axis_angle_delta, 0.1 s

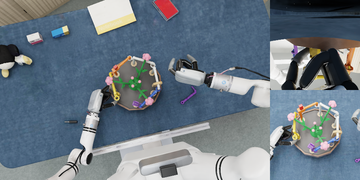R 381 -189 222, 74 -12 -66, 2 99 -15, 48, tips -23 95 124, -38 136 140, -30 83 79, -44 83 63, -60 81 54. L 315 106 70, 3 -100 -1, 100 3 0, 23, tips 17 98 120, 42 120 139, 32 81 77, 43 81 61, 56 86 48. Camera 225 42 1008, 10 -2 -99, -24 -97 0

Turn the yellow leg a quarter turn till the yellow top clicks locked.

right position: 0.0 0.0 0.0; gripper: 5.2; thumb: 0.0 0.0 0.0; index: 0.0 -0.1 0.0
left rotation: 0.06 -0.04 1.00 2.2; gripper: 0.0
